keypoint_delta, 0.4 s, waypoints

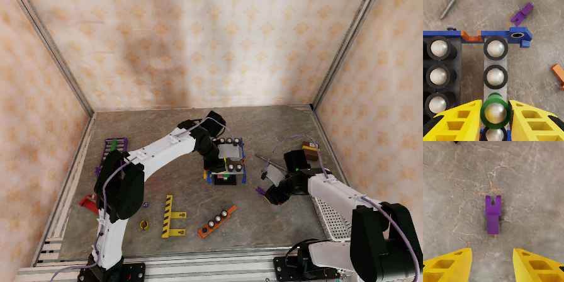R 243 779 379, -27 92 27, 71 0 71, 37. L 54 703 451, 48 88 8, 2 8 -100, 25. Camera 833, 1 78 62, 100 -2 0

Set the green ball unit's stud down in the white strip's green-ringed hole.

R500500500497500497503500503 L499504501501499525502503475
